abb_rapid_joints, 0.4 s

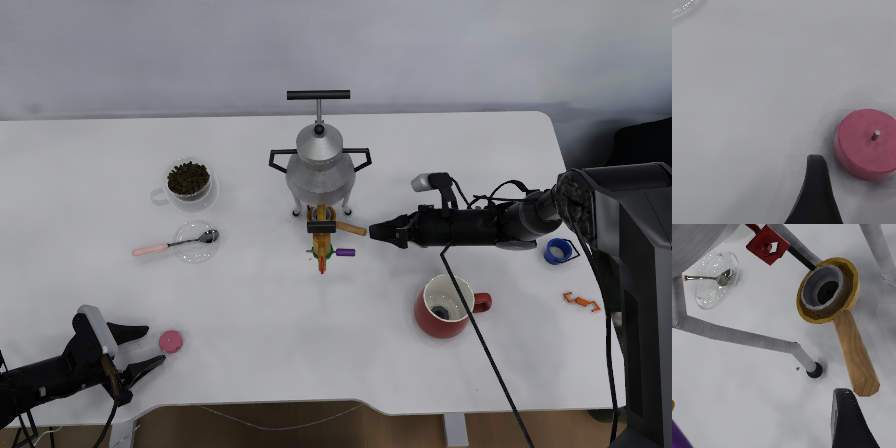R joints 2 150 -72 -78 -55 70, 419 -101 78, 27 83 -49, 49 -56 -67, 27. L joints 42 154 -37 81 -56 27, 242 284 33, 45 -69 -57, -82 -57 4, 51. Camera -1 0 850, 49 -2 -87, -4 -100 1
T_ROB_R: MoveAbsJ [2.5,149.6,-72.4,-78.0,-54.9,69.6], vmax, fine, tool0;
T_ROB_R: g_MoveTo 26.5;
T_ROB_L: MoveAbsJ [42.3,153.7,-36.8,80.8,-56.5,26.8], vmax, fine, tool0;
T_ROB_L: g_MoveTo 50.6;

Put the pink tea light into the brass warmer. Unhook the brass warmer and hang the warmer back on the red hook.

T_ROB_R: MoveAbsJ [5.7,153.1,-77.0,-75.6,-53.6,70.6], vmax, fine, tool0;
T_ROB_R: g_MoveTo 27.4;
T_ROB_L: MoveAbsJ [37.7,156.0,-37.1,75.0,-58.6,30.6], vmax, fine, tool0;
T_ROB_L: g_MoveTo 51.8;
